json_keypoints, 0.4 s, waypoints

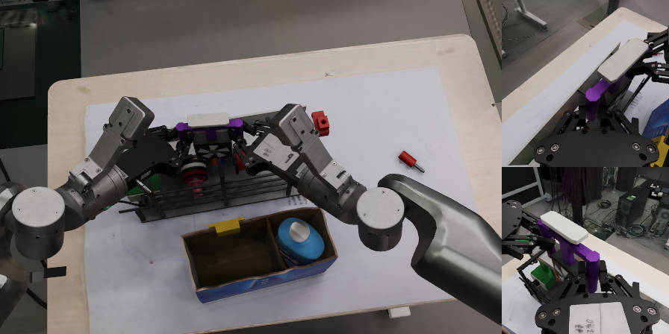R 515 -43 287, 72 65 -26, 67 -74 0, 15. L 521 46 284, 59 -69 -43, -75 -66 2, 14. Camera 175 -16 1030, 35 -5 -93, -13 -99 0
{"right": {"points": [428.7, -120.8, 318.7, 503.0, -30.3, 287.1, 526.3, -56.2, 287.1]}, "left": {"points": [450.1, 128.7, 335.7, 508.0, 35.3, 284.5, 533.4, 57.7, 283.7]}}

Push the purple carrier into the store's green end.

{"right": {"points": [422.6, -126.0, 321.1, 493.8, -32.1, 289.4, 523.3, -64.8, 289.4]}, "left": {"points": [450.0, 128.5, 334.9, 513.0, 39.8, 283.2, 528.0, 53.0, 282.7]}}
